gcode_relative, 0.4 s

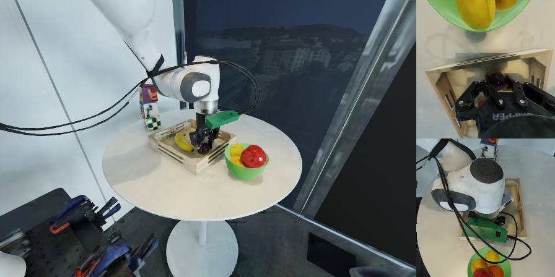R 609 -94 32, -1 -1 -100, -97 26 0, 54. Camera 155 -410 397, 72 48 -49, 57 -82 3

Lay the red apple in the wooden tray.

G91 G1 X-5.7 Y-1.5 Z23.8 A0.2 B0.7 C-0.4 S68.3
